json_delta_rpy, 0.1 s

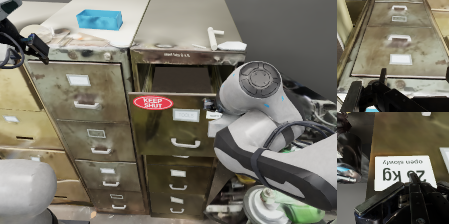R 354 -108 1352, 64 0 -77, 1 100 0, 0. L 350 448 1511, 49 -1 -87, -3 100 -3, 88. Camera -192 37 1828, 74 3 -67, 4 -100 0

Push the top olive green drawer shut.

{"right": {"position": {"x": 22.2, "y": 0.2, "z": -0.1}, "rotation": {"roll": 0.0, "pitch": -0.6, "yaw": -0.1}}}
